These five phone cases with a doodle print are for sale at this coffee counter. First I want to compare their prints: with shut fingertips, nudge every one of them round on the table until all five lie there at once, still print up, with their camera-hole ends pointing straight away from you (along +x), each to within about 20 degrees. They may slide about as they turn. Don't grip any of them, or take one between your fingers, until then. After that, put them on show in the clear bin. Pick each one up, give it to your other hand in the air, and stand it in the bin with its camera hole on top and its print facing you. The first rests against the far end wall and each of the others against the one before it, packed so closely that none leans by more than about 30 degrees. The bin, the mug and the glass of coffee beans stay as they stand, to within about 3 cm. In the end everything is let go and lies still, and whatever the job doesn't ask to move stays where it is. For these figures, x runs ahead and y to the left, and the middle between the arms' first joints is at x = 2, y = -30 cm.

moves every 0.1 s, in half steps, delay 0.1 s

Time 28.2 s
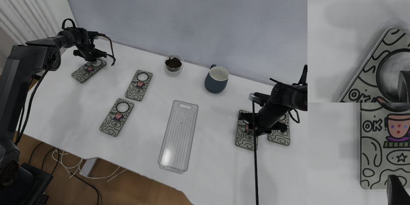C557 R588666322498600496595501468002 L429676420502594533600500492000

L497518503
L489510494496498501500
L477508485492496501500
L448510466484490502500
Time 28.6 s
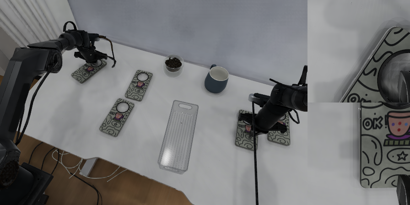C557 R588667321497600495595501468000 L429677419502595532600500492000

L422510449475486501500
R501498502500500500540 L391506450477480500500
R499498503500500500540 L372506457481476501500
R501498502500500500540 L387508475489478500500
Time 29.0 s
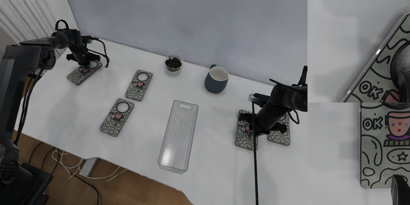C557 R588667321498600496595501468031 L416677413499597522600501501000

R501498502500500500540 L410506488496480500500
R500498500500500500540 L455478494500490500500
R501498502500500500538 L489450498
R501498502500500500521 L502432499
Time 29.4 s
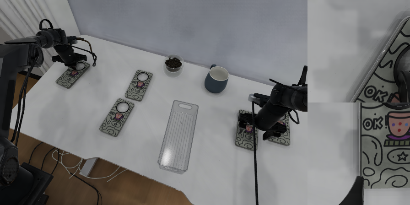C557 R588667321498600496595501468091 L406674412497598521600501508000

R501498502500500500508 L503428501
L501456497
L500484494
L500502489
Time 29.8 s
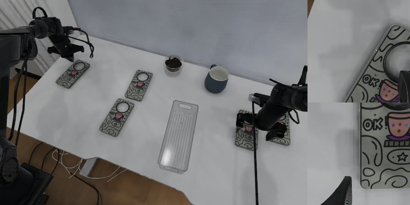C557 R588667321498600496595501468098 L406664413497597523600501508000

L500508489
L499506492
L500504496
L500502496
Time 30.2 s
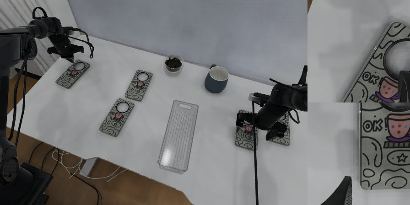C557 R588667322498600496595501468098 L406665412497598522600501508000

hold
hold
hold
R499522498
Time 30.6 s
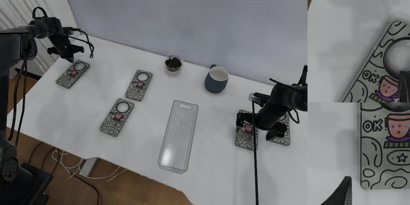C557 R588667322498600496595501468098 L406665412497598521600501508000

R500544500
R500560500
R499570498
R500560500
R501548502
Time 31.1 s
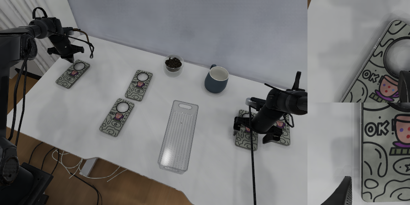C557 R588675321497600495595501468098 L406665412497598521600501508000

R501530502 L525484503501500497540
R501518502 L549470505502500493540
R501512502 L593440507502498489540
R501512502 L627418507502498484540
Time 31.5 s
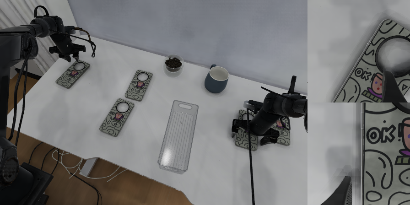C557 R588677321497600495595501468098 L412661412499598521600499508044

R500512500502500499472 L651412497502496482540
R499510498500500500472 L662414491503494480539
R499506498500500500485 L664422482500494478523
R499504496500500500492 L663432473498494477508
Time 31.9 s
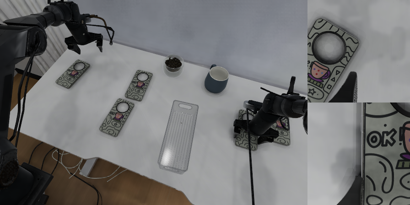C557 R588678322498600496595501468079 L437647412508597523599490510097

R499504496500500500492 L662440463496494478500
R499504496500500500492 L662442459496494478500
R499478496 L662440453495494476500
R499452496 L661440444495494476500
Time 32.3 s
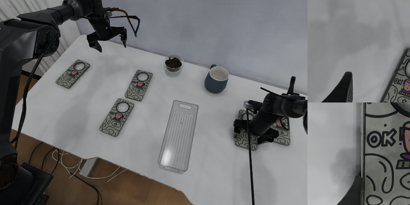C557 R588678322498600496595501468079 L464639405517596520597480513097

R489406487500492489490 L656438438493494477500
R482360486505482479490 L653438430491496478500
R468338474511468468490 L649440419489496478500
R460336462515458460490 L644438412489496476500
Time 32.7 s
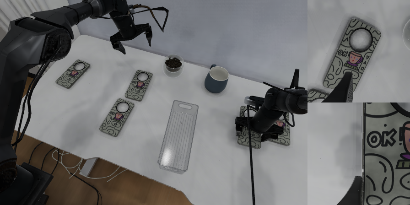C557 R585662319506600498597494475079 L489630393527595516594470516097

R453344450520450458490 L639436404487496477500
R451348446527448458490 L634436397486498480500
R446358437534442461490 L626440387482498481500
R442366428538440466490 L621440380482500481500
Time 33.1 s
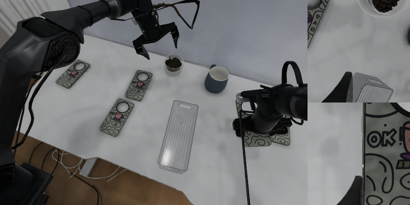C557 R576638309526595515596473502079 L511620376536593509591462520097

R443392425539440474490 L613436375480500482500
R448412426537442479490 L607434371480500482500
R461440442529456487490 L599438363479500485500
R471458458522468489490 L593442359477502485500
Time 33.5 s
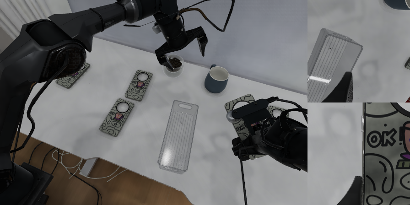C557 R567624296528587541587460527079 L529611355544590500587457524097

R486472480513482495490 L585452349476502488500
R497480493509492496490 L579462343474504489500
R503484501506498498490 L566476348475502490500
R503488503 L558486355477502490500
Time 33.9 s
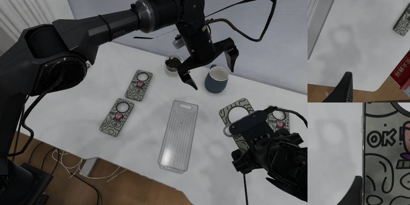C557 R565622293525585547585457531079 L542604329548587487586457528097

R503488503 L542492392482500492500
R503488503 L531494424486500492500
R503490503 L519494465493498494500
R505494502 L511492489498498494500
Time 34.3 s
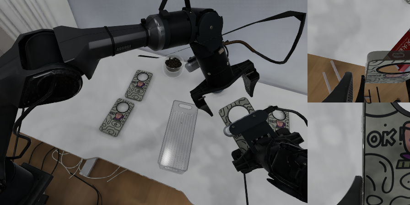C557 R564621294525584548585457531079 L547604314549585479585458530097

R503496501 L509492501
L507492502
L507494502
L507494502
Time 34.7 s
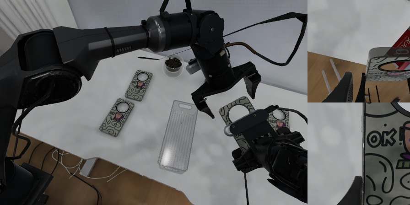C557 R564620294525584549585456531079 L547604314550584480585457530097

L505494502
L503496501
hold
hold
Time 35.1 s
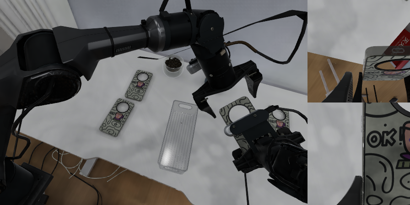C557 R565620294526584549584456531079 L548603314551583480584456531097

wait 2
L512518498
L523538493
L531550490
L532558488498502501500
L522542491
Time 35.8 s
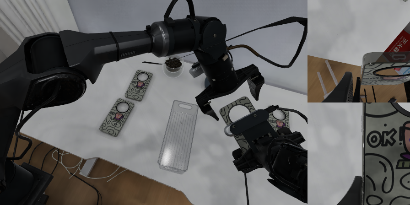C557 R565620294526584549584456531079 L551608313552583480584455531097

L513524495
L508512499
L506508498
L506510498
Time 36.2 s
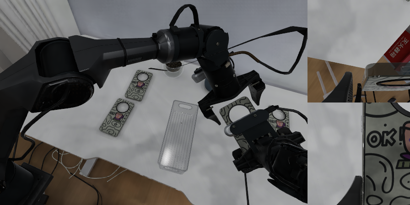C557 R565620294526584549584456531079 L552610313552583480584455532097

L504512499
L504510499501502502472
L502506499500502500472
L499502498500502500484
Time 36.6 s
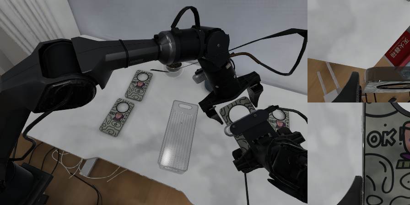C557 R565620294526584549584456531079 L553611312552583479584455531080

L497502499500502500491
L497502499500502500491
L497502499500502500491
hold
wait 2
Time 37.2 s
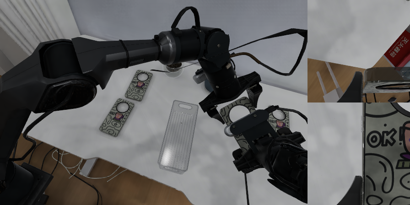C557 R565620294526584548584456531079 L553611312552583479584455531080

hold
R498500501501500502520
R500500500500500500520
R500500500500500500513
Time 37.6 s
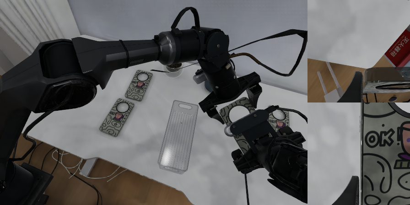C557 R565620294526583548584456531097 L553612312552583479584455529080

hold
L503496501
L503496501
L503496501
R500486478 L503496501
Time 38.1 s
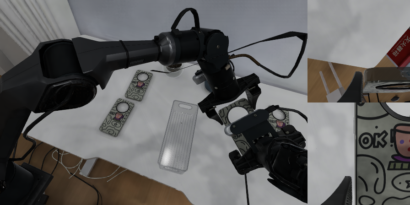C557 R565620294526583548584456530098 L553612312551583478584456530080

R499470458 L503496501
R498466445 L503496501
R502474437495500498500
R504490454493500498500 L486514520514504508490
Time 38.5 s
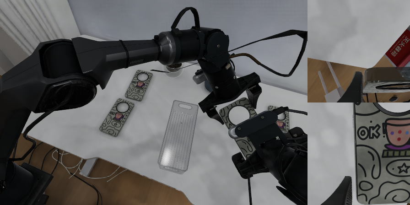C557 R564613289525582551585456529098 L553611312552583479584455531080

R504500471493500498500 L472530539527508515490
R502508484495498498500 L449544573551514527490
R502508489 L431554599568520536490
R503508490 L419548617579526543490
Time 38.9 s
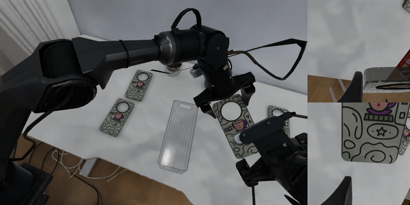C557 R564613286525583550585456529098 L547616321541591495590460516080

R501508491 L415536625582530546490
R512506519491508499500 L424510626579532544490
R520502546487518501500 L434488622577532543490
R544510592481534505500 L451484607562528534490
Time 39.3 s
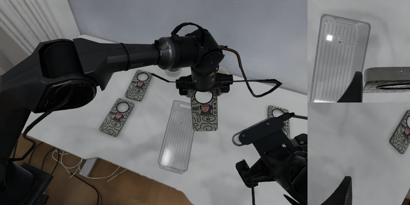C557 R565613288526584547586457528098 L534621341519593530598484487080

R564522621473546508500 L464488589549522528490
R585546630471550513500 L482506569530514516490
R596566626470550518500 L494524558516508509490
R606588607474546523500 L500528539506504504490
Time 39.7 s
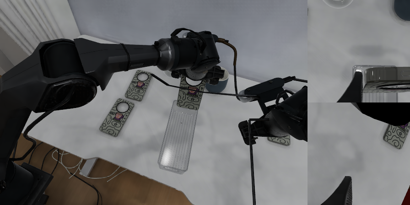C557 R577618309531591526593465510098 L531620352513587547597498476080

R611600594477542524500 L500520523
R615612576480538527500 L501508515
R616620562483536528500 L502502510
R616628545488534530500 L499502509
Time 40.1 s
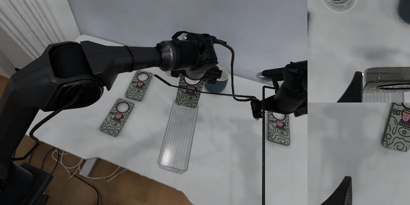C557 R596636324522597509597479491098 L531622354512587547597499476080

R615632533491532531500 L499504509
R607628517494528530500 L499504509
R598622505497526527500 L498504507
R572596498500518522500 L500502504
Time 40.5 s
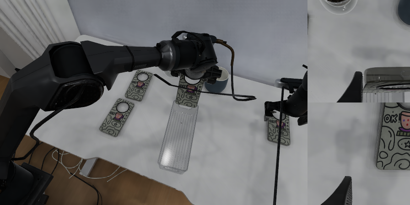C557 R613657328507600503596494474098 L530623355512587548597500475080

R552572495499514515500
R528538496499506509500
R513518499500504506500
R504506500
